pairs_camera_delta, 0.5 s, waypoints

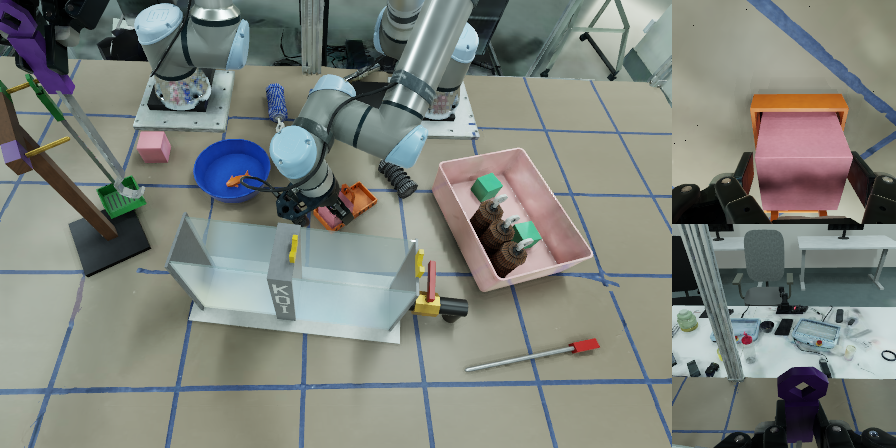R -269 -152 336, 2 100 6, -100 2 -10, 23. L -1 -40 890, 23 27 94, -63 -69 35, 75. Camera 796, 7 -50 -87

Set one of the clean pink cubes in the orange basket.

R: position x=+0 y=+0 z=+0 grip=-22 | L: position x=-4 y=-21 z=-50 grip=+1
